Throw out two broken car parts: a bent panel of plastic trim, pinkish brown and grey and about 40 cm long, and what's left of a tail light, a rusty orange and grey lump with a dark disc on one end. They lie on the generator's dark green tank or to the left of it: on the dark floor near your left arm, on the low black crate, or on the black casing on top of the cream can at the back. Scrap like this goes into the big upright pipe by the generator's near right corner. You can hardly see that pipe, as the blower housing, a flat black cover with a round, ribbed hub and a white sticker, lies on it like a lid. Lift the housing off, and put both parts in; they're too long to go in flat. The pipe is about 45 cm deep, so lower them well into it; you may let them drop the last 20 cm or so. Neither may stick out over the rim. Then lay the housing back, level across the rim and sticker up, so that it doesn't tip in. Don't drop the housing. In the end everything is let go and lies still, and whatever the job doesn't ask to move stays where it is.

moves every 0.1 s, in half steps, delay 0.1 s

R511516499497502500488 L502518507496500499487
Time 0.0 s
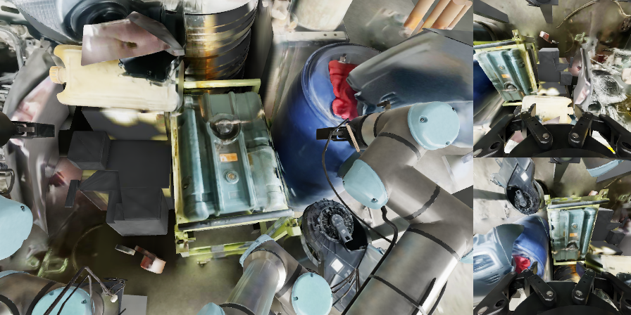C561 R588647348495587548400499491088 L403645333498587550400502493087

R524532497494506500488 L507536514492498501487
R550570491490510502488 L513578527482498500487
R573604487485516502490 L520614538473496500490
R595640477479518503494 L523658544463494502493
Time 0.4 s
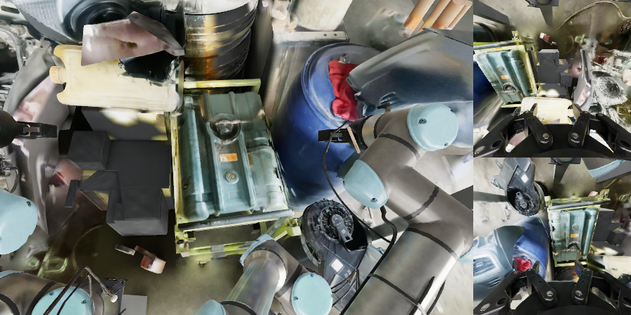C561 R590651348496588547400499493079 L404649334498588547400501492077

R610666468475520505500 L525690548458492503500
R618686457472520505500 L523714541452488503500
R621696449469518505500 L521728534451486502500
R619704442468512506500 L515736519448484502500
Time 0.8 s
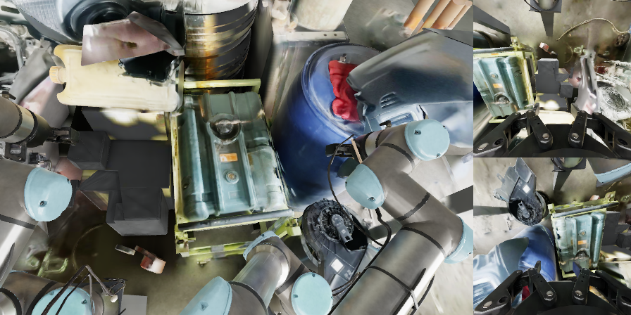C561 R603669345498592538400497502076 L406670340495595531401499489074

R618706435468508506500 L512740505448482502500
R613708431469500505500 L506740490448480502500
R610708429469494505500 L501740477449478503500
R608708427472486505500 L496738462451476502500
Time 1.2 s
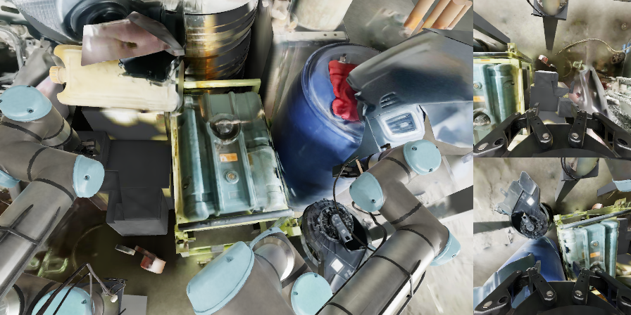C561 R617694338497597526400495506076 L408698342493599510402495483074

R608708427472480505500 L492736451451474502500
R611708430475472502500 L487734436451472502500
R615708433477466502500 L485730426452470503500
R618706435480460499500 L481726412453466502500
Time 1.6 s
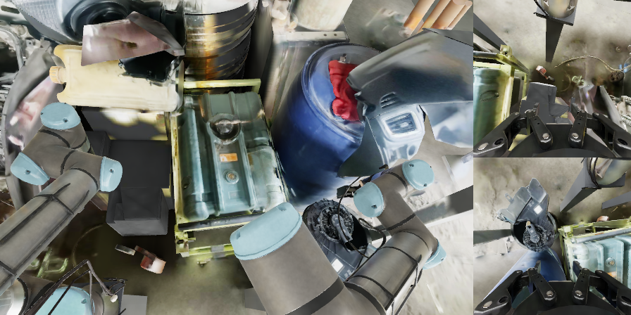C561 R631719330494599514400494499076 L407727337492599488404489474074

R619706437484456497500 L481722404455464503500
R619706437487454494500 L480716392455462503500
R619706437488452492500 L479712384458460503500
R609696436491456489500 L482708375458458503500
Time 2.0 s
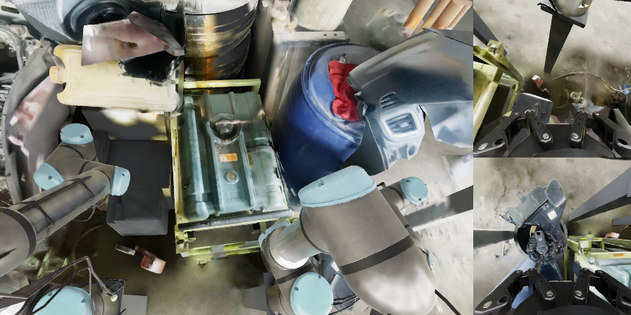C561 R646744322494600506402495482076 L405754326494595469409482463074

R601686436492458488500 L483704371460456503500
R578654444494466489500 L488702368463452502500
R562624450495474490500 L491702365466450502500
R539584465497482495500 L497704367470448503500
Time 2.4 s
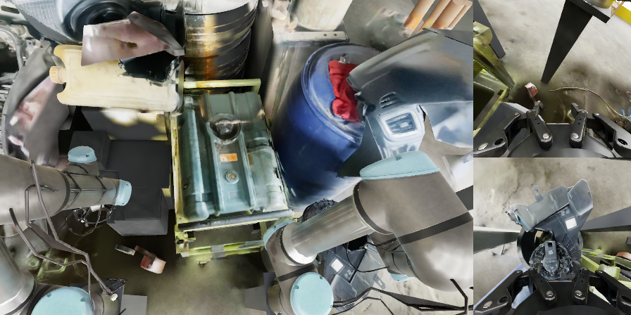C561 R658764316497600502406498467076 L403776313499589454416475453074

R523552477497490497500 L502706369473446503500
R511528488 L509710380480444501500
R505514494 L514714393486444501500
R503506497 L518722412494446500500
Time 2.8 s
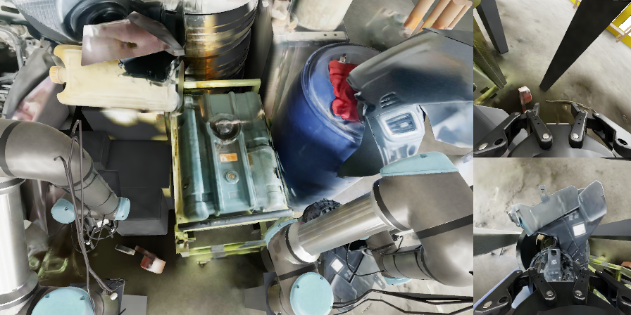C561 R662774312500600500408500460076 L403804296511582444430467437074

R501504498 L522728432503446500500
L527732457511450499500
L530736475520454499500
L531736501530458497500
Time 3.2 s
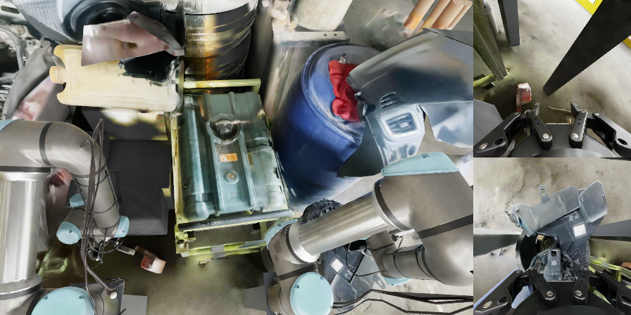C561 R662774312500600500408500460076 L405831288523582448446467423074

L533736520538464496500
L534732543548470494500
L537728561555474495500
L538708575562482493500
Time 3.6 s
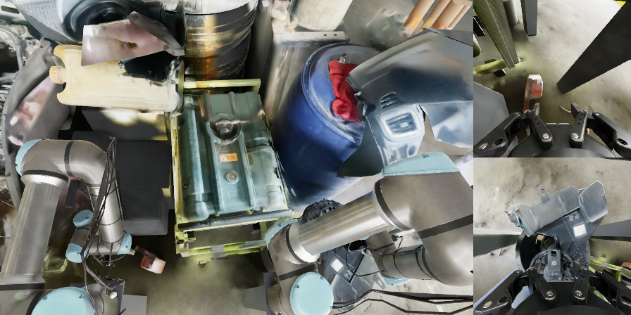C561 R662774312500600500408500460076 L409860291531588465458480411074

L538690584566486494500
L535650578559492493500
L530616569552496495500
L523574547536498495500
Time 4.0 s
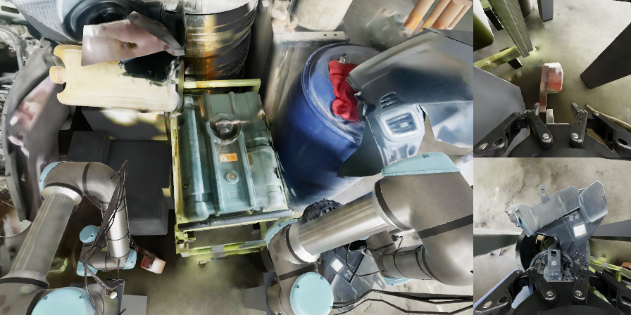C561 R662774312500600500408500460076 L413883301535593491464505407074

L515544529524500497500
L508522515513500498500
L505512507506500500500
L503506503
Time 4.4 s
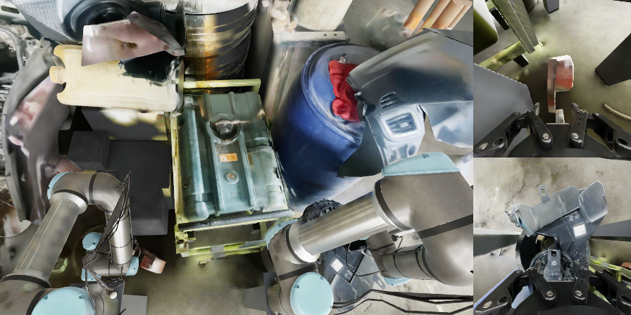C561 R662774312500600500408500460076 L415890305536593502465516408074

hold
hold
hold
hold
